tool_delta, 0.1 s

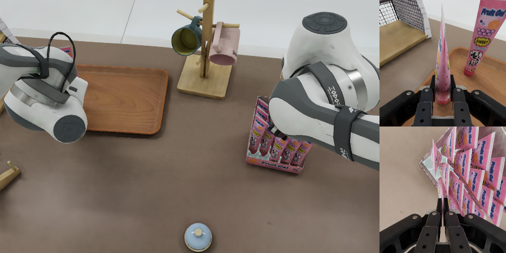R 226 698 463, 2 100 3, 75 -4 66, 5. L -408 792 690, -40 50 77, 88 0 47, 23. Camera 851, -1 82 57, 100 1 0

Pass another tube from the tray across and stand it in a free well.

R500500500500500499513 L503500498500500500477
